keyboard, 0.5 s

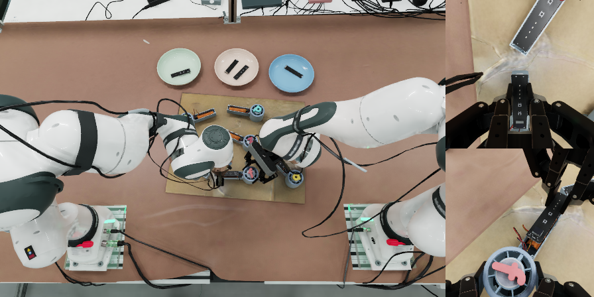R 77 997 246, -52 79 -34, -55 -1 83, 60. L -34 971 248, -1 100 -1, 1 1 100, 20. Camera 1037, -3 94 34, 100 3 0

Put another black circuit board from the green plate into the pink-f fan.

R> x40 L> d9 f7 w1 x20
